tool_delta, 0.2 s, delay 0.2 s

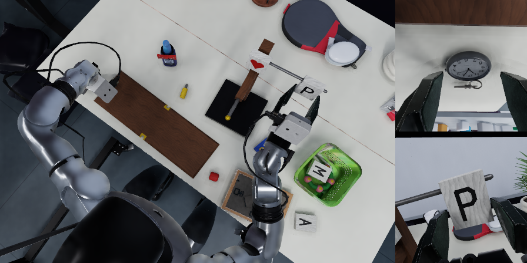R 227 554 206, 49 -19 85, 87 1 -50, 49. L -343 817 343, -33 92 22, -59 -1 -81, 54. Camera 833, 0 98 22, 100 0 0

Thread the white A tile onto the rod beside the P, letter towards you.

R498502490500499500510 L500495492500500500501
